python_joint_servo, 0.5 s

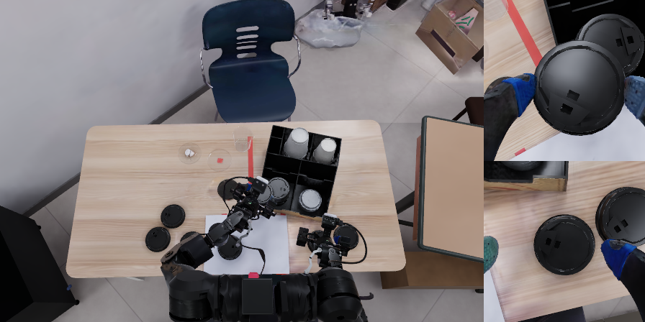R joints -27 24 -2 107 25 -22 -45, 206 -225 82, 48 -11 -87, -22 -98 0, 94. L joints -26 -19 58 87 -32 22 40, 342 -22 138, 63 -37 -69, -51 -86 0, 75. Camera -20 46 1293, 38 0 -92, -1 -100 0
right.servo_j([-0.470, 0.420, -0.034, 1.862, 0.444, -0.389, -0.792])
right.gripper.move(0.094)
left.servo_j([-0.454, -0.323, 1.004, 1.526, -0.555, 0.378, 0.691])
left.gripper.move(0.075)

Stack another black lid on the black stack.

left.servo_j([-0.472, -0.219, 0.994, 1.476, -0.495, 0.412, 0.731])
left.gripper.move(0.062)
